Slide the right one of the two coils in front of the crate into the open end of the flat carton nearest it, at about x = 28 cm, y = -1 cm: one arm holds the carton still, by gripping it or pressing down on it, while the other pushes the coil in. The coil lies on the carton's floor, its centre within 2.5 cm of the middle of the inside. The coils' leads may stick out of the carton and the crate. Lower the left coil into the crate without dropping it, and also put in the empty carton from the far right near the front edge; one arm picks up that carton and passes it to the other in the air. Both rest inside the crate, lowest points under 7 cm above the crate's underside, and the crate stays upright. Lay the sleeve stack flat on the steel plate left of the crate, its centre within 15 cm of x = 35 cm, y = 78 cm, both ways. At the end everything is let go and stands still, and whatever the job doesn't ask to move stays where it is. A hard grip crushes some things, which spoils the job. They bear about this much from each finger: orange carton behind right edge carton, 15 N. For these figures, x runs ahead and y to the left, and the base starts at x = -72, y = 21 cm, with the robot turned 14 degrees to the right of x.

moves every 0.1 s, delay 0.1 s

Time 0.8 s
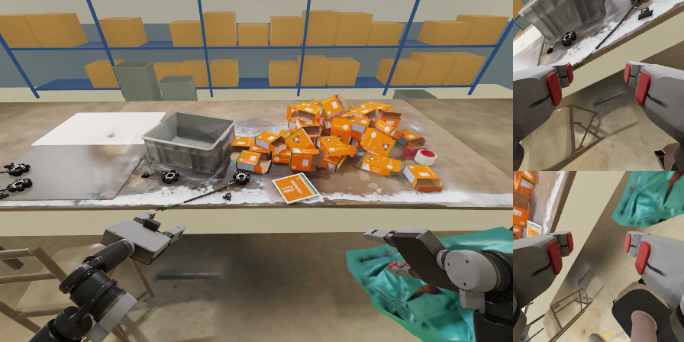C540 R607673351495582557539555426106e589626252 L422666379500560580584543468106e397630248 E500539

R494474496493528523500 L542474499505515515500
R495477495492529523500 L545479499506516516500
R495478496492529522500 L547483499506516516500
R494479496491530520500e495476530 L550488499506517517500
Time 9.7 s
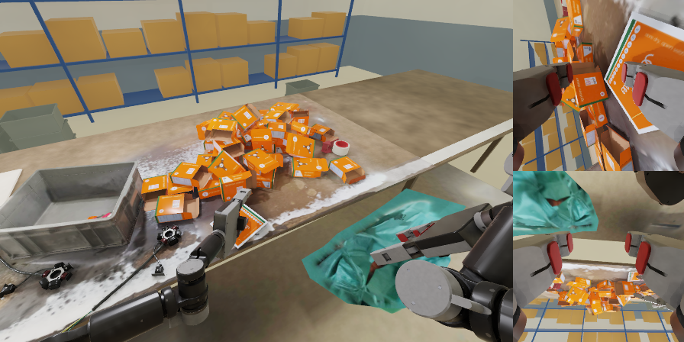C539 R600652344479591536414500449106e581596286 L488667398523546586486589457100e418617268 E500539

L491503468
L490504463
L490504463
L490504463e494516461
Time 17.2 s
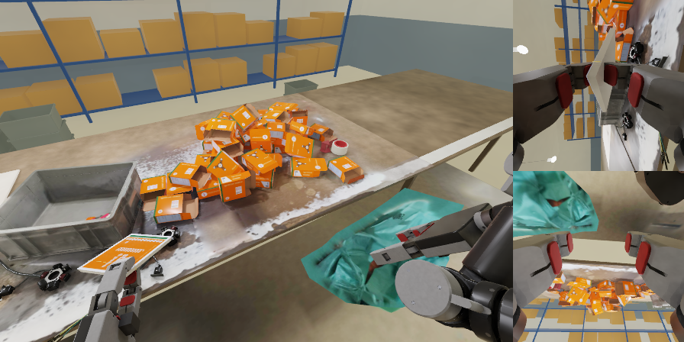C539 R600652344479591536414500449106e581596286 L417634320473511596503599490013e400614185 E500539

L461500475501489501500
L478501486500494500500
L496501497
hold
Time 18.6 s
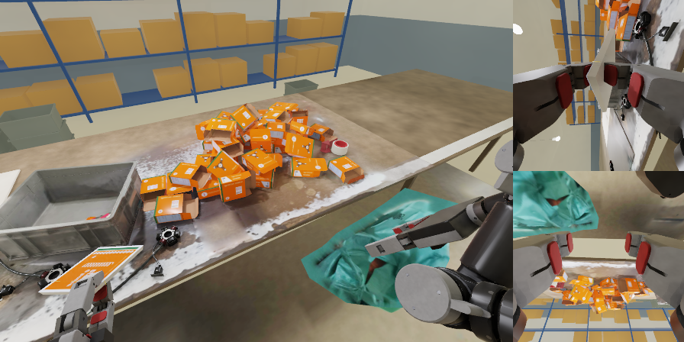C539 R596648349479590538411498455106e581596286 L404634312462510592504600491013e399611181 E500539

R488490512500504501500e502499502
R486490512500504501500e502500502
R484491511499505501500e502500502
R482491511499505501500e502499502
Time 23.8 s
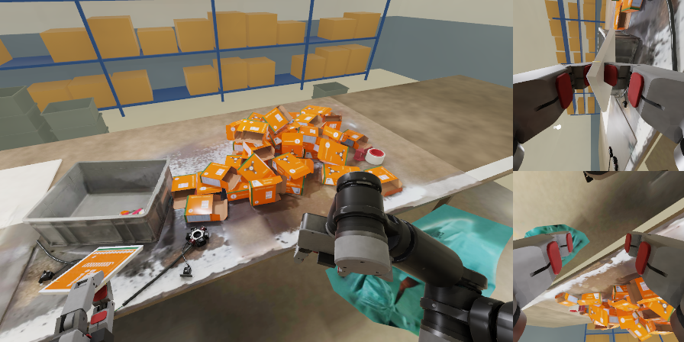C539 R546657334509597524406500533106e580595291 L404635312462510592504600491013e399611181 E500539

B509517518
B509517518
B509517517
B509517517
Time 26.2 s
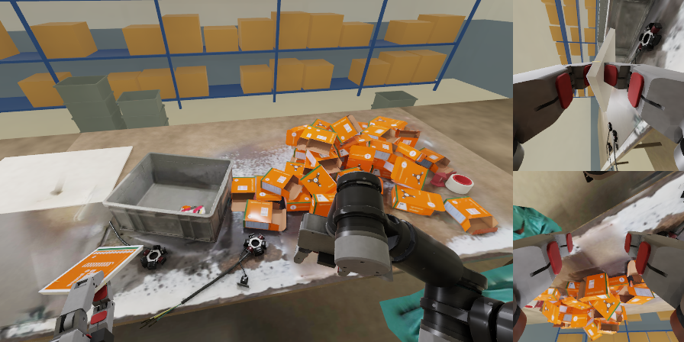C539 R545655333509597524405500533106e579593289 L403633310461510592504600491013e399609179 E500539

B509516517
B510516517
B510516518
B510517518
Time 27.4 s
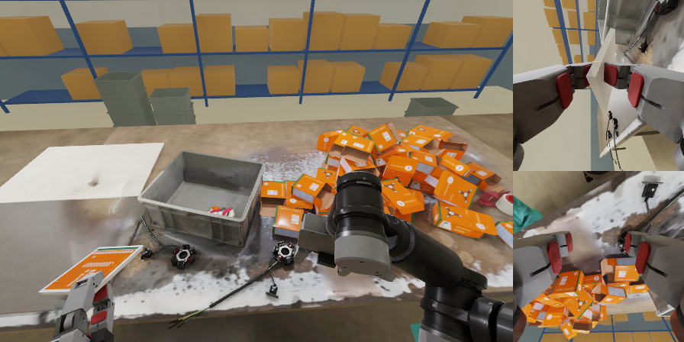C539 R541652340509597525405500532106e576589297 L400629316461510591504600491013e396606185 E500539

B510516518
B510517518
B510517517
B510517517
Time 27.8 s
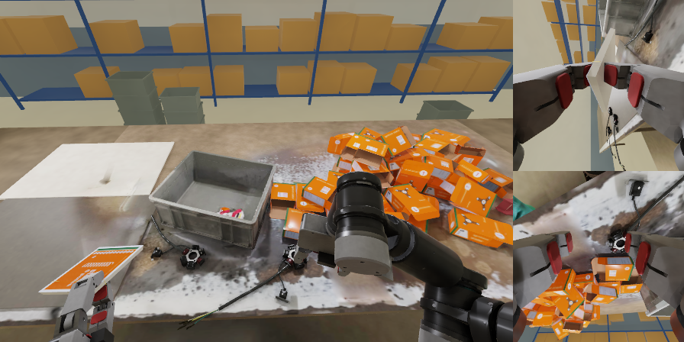C539 R546655336509597524405500533106e580592292 L404632313462510592504600491013e399609182 E500539

B510517517
B509517518
B509517518
B507512513
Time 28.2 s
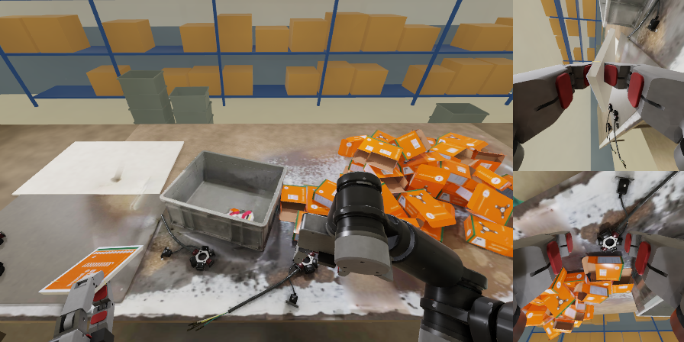C539 R546654336509597524405500532106e581591292 L404631313461510592504600491013e400608182 E500539

B505508508
hold
hold
hold
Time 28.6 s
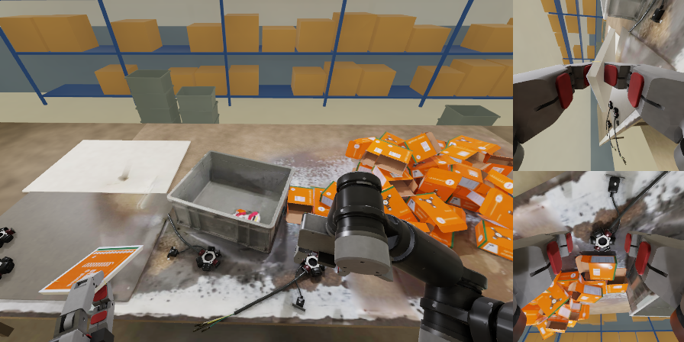C539 R546656334509597524406500533106e580593290 L404634311462510592504600491013e400610180 E500539

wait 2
R500493500e500492500 L500493500e501493500
R500486500e500485500 L500486500e501486500
R500484501e500482498 L500484500e500481503
R500482500e500480498 L500481500e500480503
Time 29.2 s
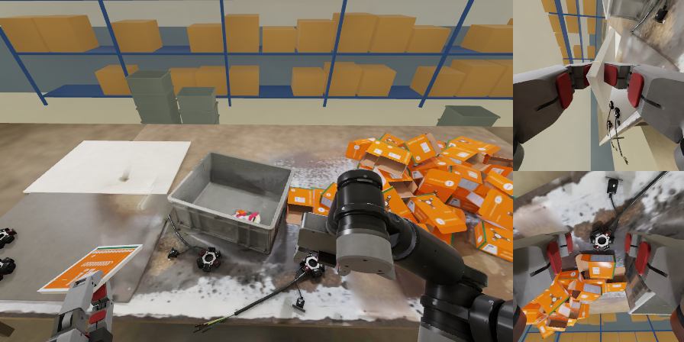C539 R546653335509597524406500533106e580591293 L405631314463510592504599491013e399608183 E500539

R500482500e500481499 L500482500e500481501
R500489500e499489500 L500490500e501490501
R500496500e499496500 L500496500e501497501
Re500499500 Le501500500
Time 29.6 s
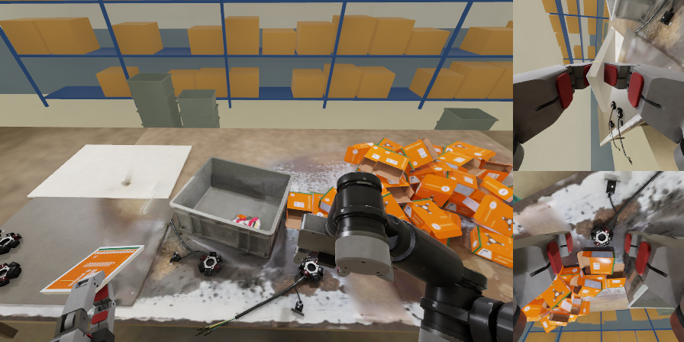C539 R545656336509597524406500533106e580593292 L404633315463510592504599491013e398610184 E500539

Re500499500 Le501500500
Re500499500 Le501500501
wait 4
R499504502 L490504515499499500500
R498508504 L479508530499498500500
R498509505 L475508533499497500500
R498510505 L476507534499497500500
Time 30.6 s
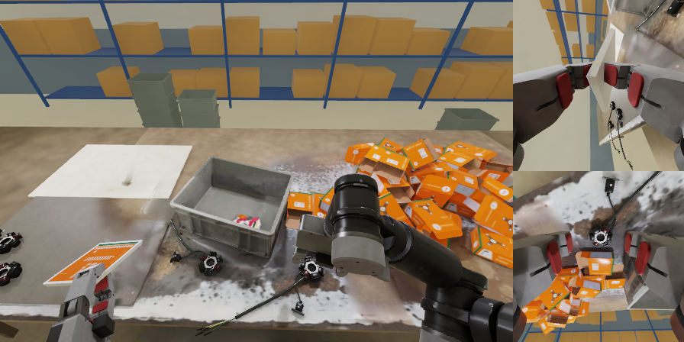C539 R544658337508597524406500533106e580594292 L397636324461512591505599489013e398614189 E500539

R499510504499501500500e495505495 L476507534499497499500
R498509504e493505494 L475507534499497499500
R496509504 L475507534499498499500
R498509505 L476507534498498499500
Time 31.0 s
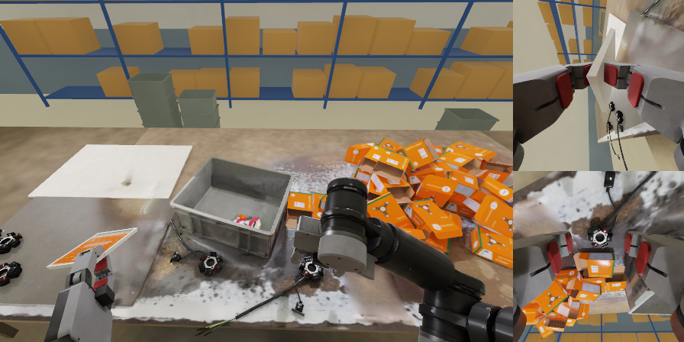C539 R544663339509597523406501534106e579595291 L387641339457515589507599487013e399620198 E500539

R499505502 L476507533498497500500
L476507533499497500500
L476507534499497499500e496511532
Re494503495 L475507534e495510533
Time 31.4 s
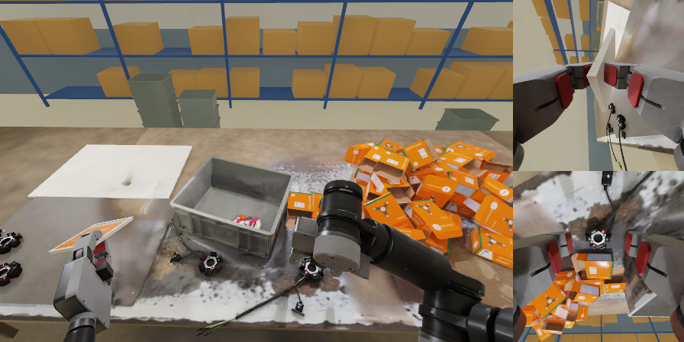C539 R543664340509597523406500534106e578596290 L376645354453518587509598485013e400625210 E500539

Re494504495 L476507534499498500500
L476508533498497500500
L481512528498498499500
L485516521498498498500
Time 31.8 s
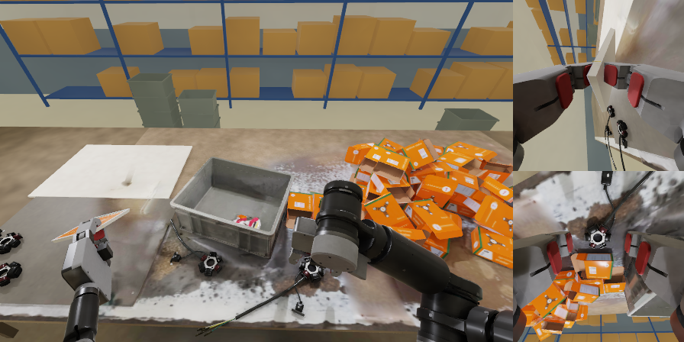C539 R543664340509597524406500534106e578596290 L366650367451521585510598482013e398628222 E500539

L491523511497499498500
L497528504496500498500
L500530499494500497500
L502530497494500496500
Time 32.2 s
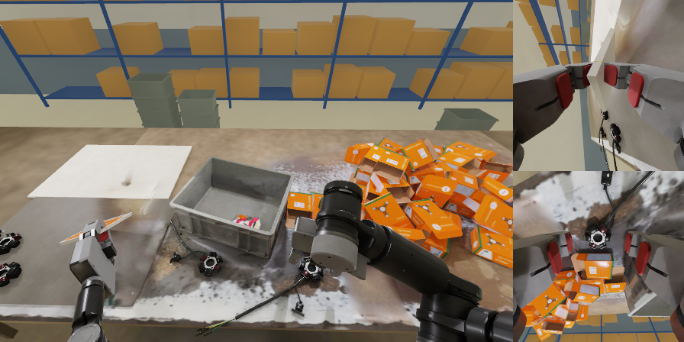C539 R543664340509597524406500534106e577596289 L364662370451528583514596475013e399628227 E500539

L503527494492500495500
L505525491489500494500
L505521491491499494500
Re496502497 L505519493492499494500e503500506
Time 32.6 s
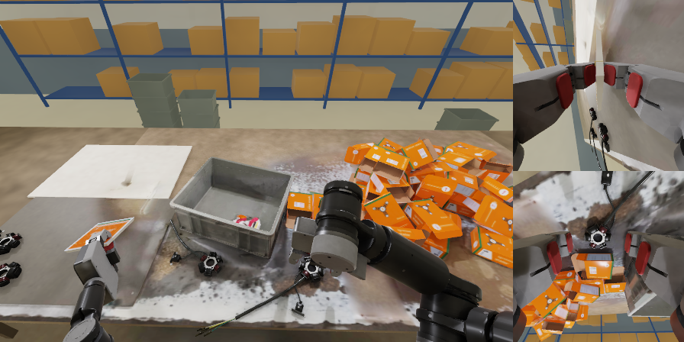C539 R543664340509597524406500534106e577597289 L366673367454543578521590462013e401628228 E500539

Re496502497 L504518494491500494500e500500509
L505518496491500494500
L504517496491500494500
L503515497492500495500
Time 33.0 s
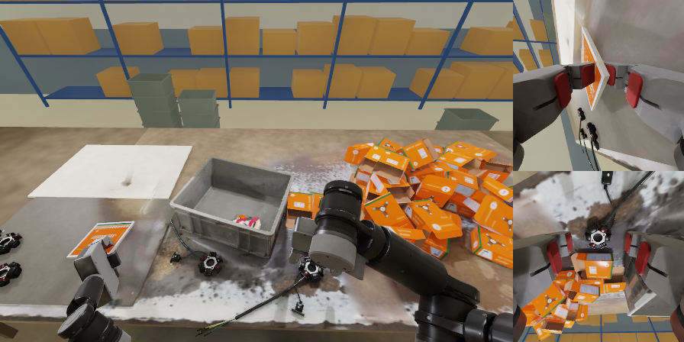C539 R543664340509597524406500534106e577597289 L366682364457558570528582450013e403628232 E500539

L502504499495500497522
L501493501498500498521
L501490501499500498526
L500491500498500499519
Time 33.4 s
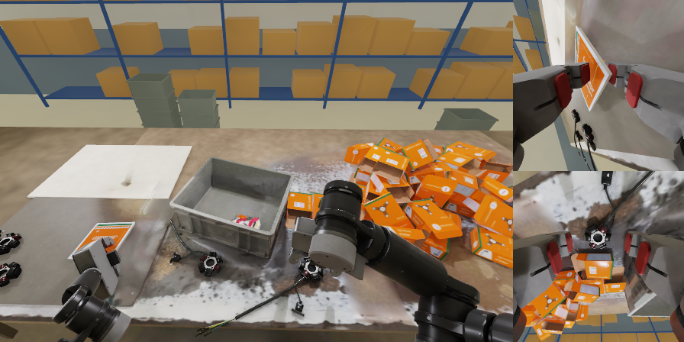C539 R543664340509597524406500534106e576597289 L367681363460563566531578446046e403628236 E500539

L500491501498500499524
L501491501498500499519
L501491501499500499525
L501491501499500498519
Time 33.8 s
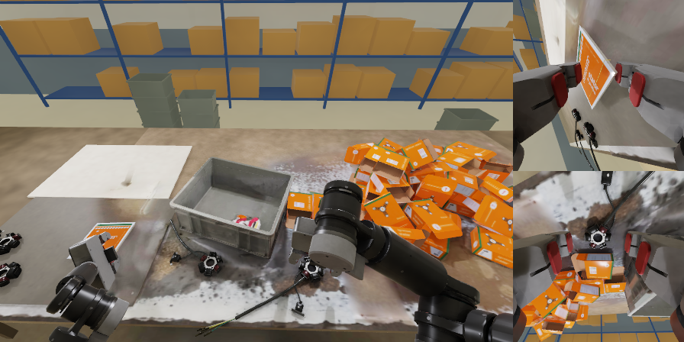C539 R543664340509597524406500534106e576597289 L367678363460565565532576443081e404628239 E500539

L506495491499500499507
L512498482
L514500477
L514501477
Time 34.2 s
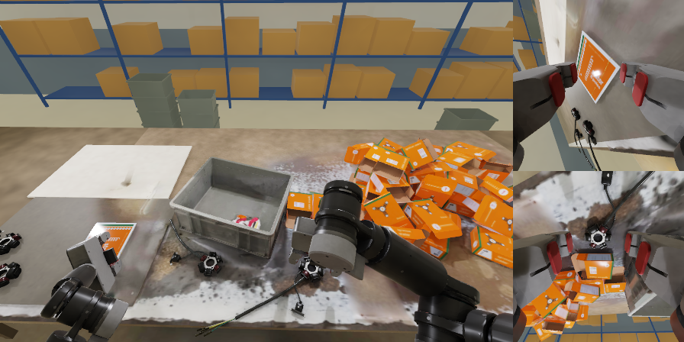C539 R543664340509597524406500534106e576597289 L371676357461566564533575443091e406628235 E500539

L514498477
L514494477
L510477484500500499511
L507462491500500499511e506500513
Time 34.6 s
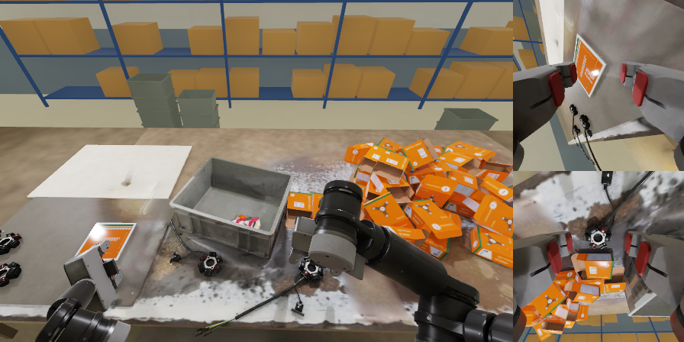C539 R543664340509597524406500534106e576597289 L376672347461567563533574442095e411628231 E500539

L515462497498503498509e505500528
L524468500495506496506
L535482504491509492500
L547494507488513489500
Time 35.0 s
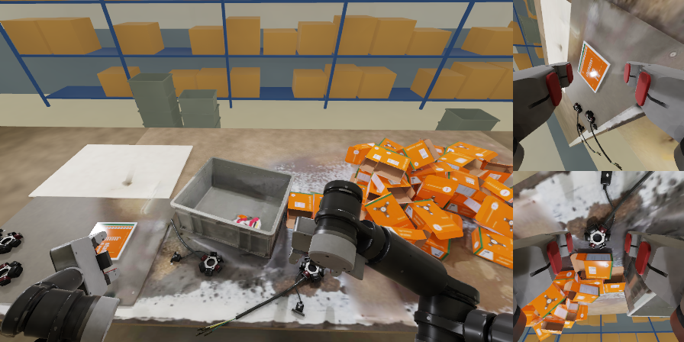C539 R543664340509597524406500534106e576597289 L386660346471575560532566432106e415626244 E500539

L550498508487514489500e501482558
L551500509486514489500e495478555
L550500509486515489500
L550501508486514489500
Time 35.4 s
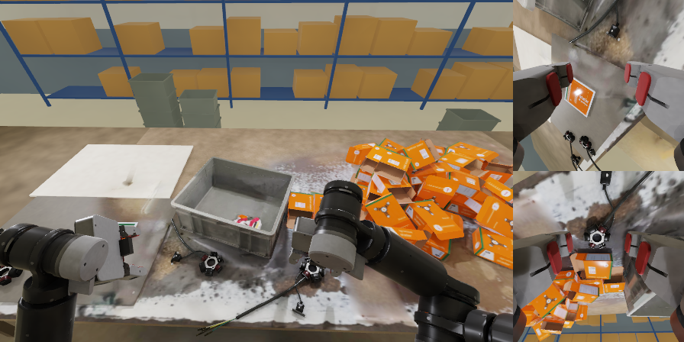C539 R543664340509597524406500534106e576597289 L409662349498589545525544414106e416616267 E500539

L551502508486514489500
L551502507485514489500e487469538
L551502507485515489500e481466538
L548502508486515489500
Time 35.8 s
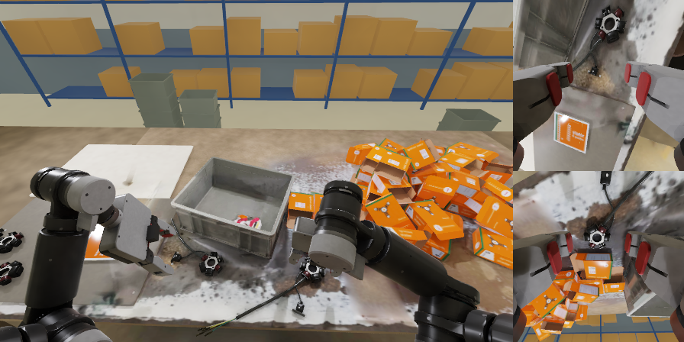C539 R543664340509597524406500534106e576597289 L433664351522596520509518402106e414601284 E500539

L549502507485514489500
L550503506485514489500
L527500504492508494500
L508498501497502498500e494475510
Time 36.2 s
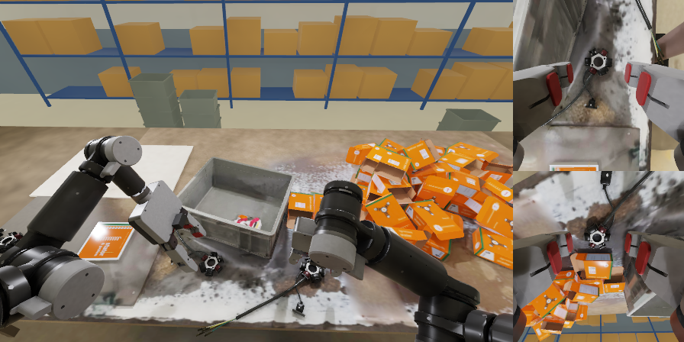C539 R543664340509597524406500534106e576597288 L451666354537593497492500400106e410583297 E500539

L500497501
hold
hold
hold
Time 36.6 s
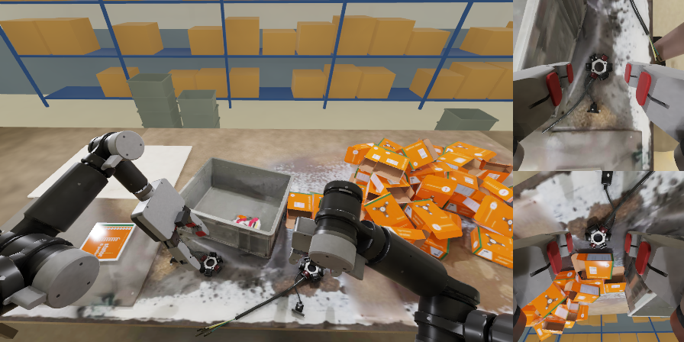C539 R543664340509597524406500534106e577598288 L451665354537593497492501400106e409580298 E500539

R502517505500500500494 L504517499499500500495
R504535509500500500494 L508534498499500500495
R506537507 L508535495
R505534506 L508532496
R504528506 L508526497
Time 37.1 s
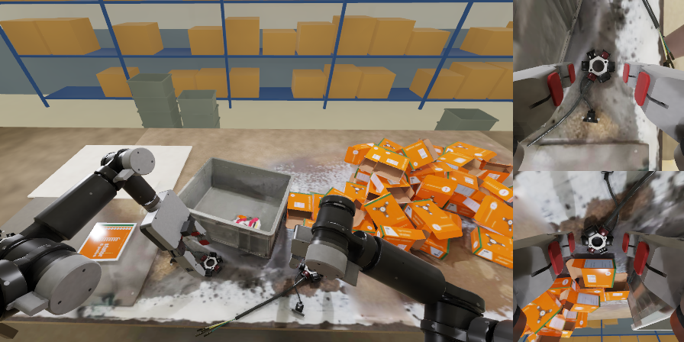C539 R544679343508597523406500534099e580602286 L454680353537593497493499400099e409581297 E500539

R503522505e497509491 L507520498
R503516504e495508491 L506514499
R500513500 L504510499e499498501
R500506500500500500481 L502505500500500500484
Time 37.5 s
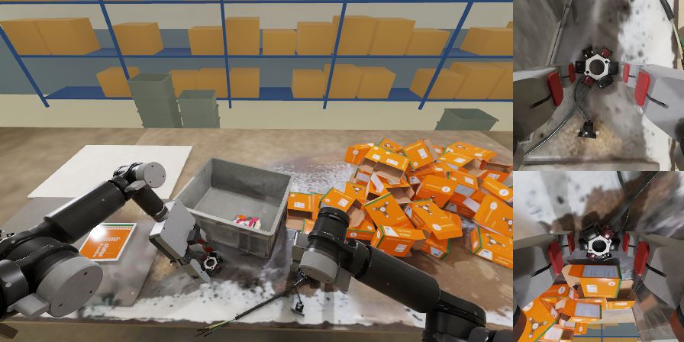C539 R546687345509597523406500534100e580605284 L458686352537593496492499400099e410580298 E500539

R501501500500500500481 L499501500500500500484
R501500500500500500488 L499499500500500500489
R500499500500500500489 L500499500500500500487
Re494501496
